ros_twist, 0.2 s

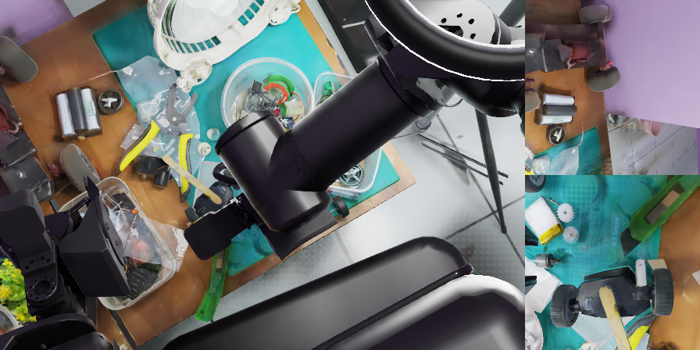R 340 -52 54, 21 -7 -98, 98 8 20, 23. L 465 213 180, 80 -16 -59, -19 -98 0, 105. Camera 168 58 1246, 16 -9 -98, -51 -86 0

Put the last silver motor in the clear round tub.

right_twist: {linear: {x: 0.015, y: -0.003, z: -0.039}, angular: {x: 0.01, y: 0.01, z: -0.01}}
right_gripper: {position: 0.023}
left_twist: {linear: {x: 0.000, y: 0.000, z: 0.000}, angular: {x: 0.00, y: 0.00, z: 0.00}}
left_gripper: {position: 0.105}
